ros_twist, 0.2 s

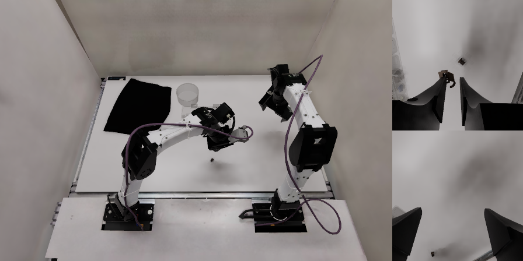R 388 -316 166, 29 -29 -91, -70 -71 1, 86. L 254 -63 109, 6 -41 -91, -100 -4 -5, 20. Camera -183 23 954, 52 1 -85, 0 -100 -1

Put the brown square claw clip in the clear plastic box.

right_twist: {linear: {x: 0.000, y: 0.000, z: 0.000}, angular: {x: 0.00, y: 0.00, z: 0.00}}
right_gripper: {position: 0.086}
left_twist: {linear: {x: 0.134, y: 0.049, z: 0.003}, angular: {x: -0.08, y: -0.08, z: -0.02}}
left_gripper: {position: 0.013}
